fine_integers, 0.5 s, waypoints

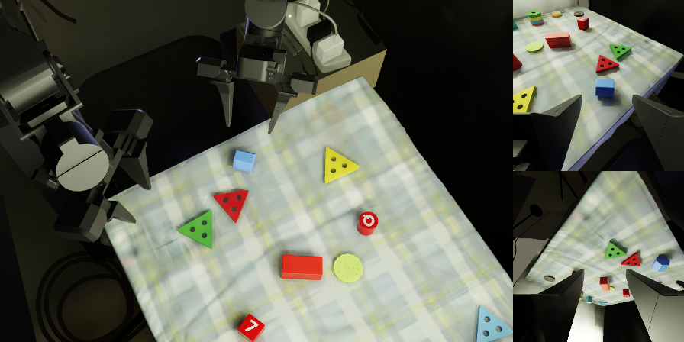R 353 -154 124, 37 29 -88, -70 71 -6, 50. L 282 55 56, 64 -51 -58, -62 -78 0, 62. Camera 718 -159 935, -37 19 -91, 46 89 0
35263,-15446,12445,-10370,24580,1773,4966,28152,5490,5614,24063,-8389,12455,6222

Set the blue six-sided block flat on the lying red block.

35266,-15454,12438,-10368,24592,1780,4946,31612,2830,2002,23691,-8949,12431,6378
